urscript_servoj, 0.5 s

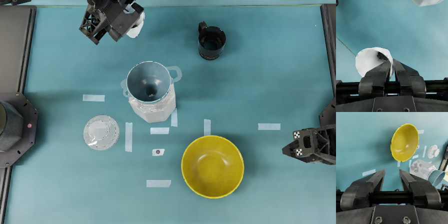R joints 31 -41 54 -21 50 -50, -75 -240 172, -1 54 -84, -2 84 54, 29. L joints 40 8 18 -11 53 89, 250 141 101, 1 -24 -97, -74 65 -17, 2. Camera -168 -15 779, 28 5 -96, 2 -100 -4
servoj([0.5437, -0.7169, 0.9459, -0.3611, 0.8717, -0.8667]) # right
rq_move(136) # right
servoj([0.7026, 0.1452, 0.3158, -0.1899, 0.9226, 1.5600]) # left
rq_move(249) # left

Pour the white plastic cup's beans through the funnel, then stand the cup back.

rq_move(131) # right
servoj([0.5936, 0.0225, -0.0002, -0.1135, 1.3404, 1.1324]) # left
rq_move(251) # left
